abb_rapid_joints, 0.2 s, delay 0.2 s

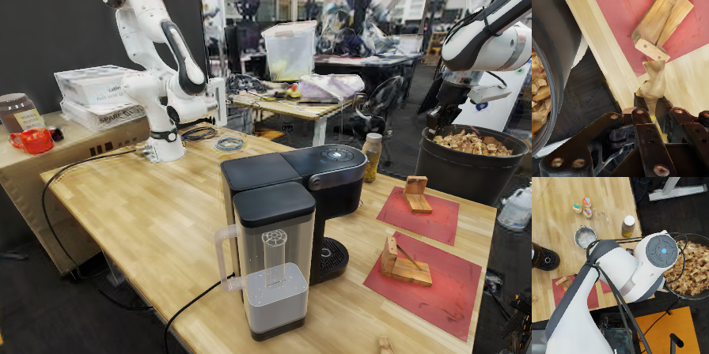R joints -16 20 -13 -113 11 140 -27, 566 -305 227, 14 -3 -99, 20 98 0, 15. Camera 264 598 542, 69 -52 -50, -61 -79 -2
MoveAbsJ [-16.4,19.9,-13.2,-113.4,11.3,140.5,-26.6], vmax, fine, tool0;
g_MoveTo 15.0;

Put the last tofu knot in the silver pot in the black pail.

MoveAbsJ [-18.6,25.7,-22.2,-107.4,12.3,141.7,-5.1], vmax, fine, tool0;
g_MoveTo 0.0;
